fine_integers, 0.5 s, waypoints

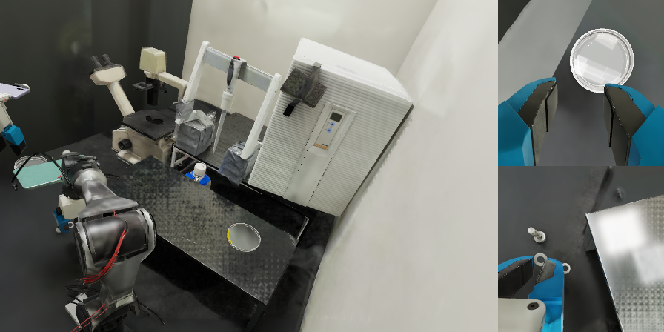R 150 2 69, 17 37 -91, 92 -38 2, 16. L 250 382 97, 27 13 -95, 39 -92 -1, 44. Camera -242 -525 782, 82 19 -54, 38 -88 27
15024,231,6881,-23837,-16052,-5277,1590,25007,38245,9695,-29777,-5961,-4545,4444

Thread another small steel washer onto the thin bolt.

14745,2392,8403,-23538,-15122,-6256,104,25010,38258,9704,-29767,-5956,-4561,4389
